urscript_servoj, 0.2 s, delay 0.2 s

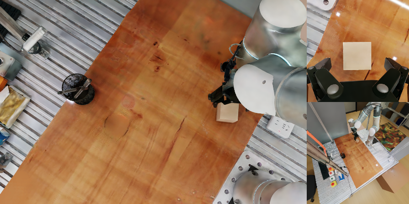R joints -72 -15 42 134 2 39 -148, 230 -183 78, -15 31 -94, 90 44 0, 92. Camera 350 87 1069, 10 -15 -98, -84 -55 0
servoj([-1.2624, -0.2593, 0.7297, 2.3338, 0.0276, 0.6758, -2.5805])
rq_move(1)

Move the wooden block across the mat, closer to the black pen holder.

servoj([-1.2601, -0.2560, 0.7295, 2.3425, 0.0235, 0.6755, -2.5826])
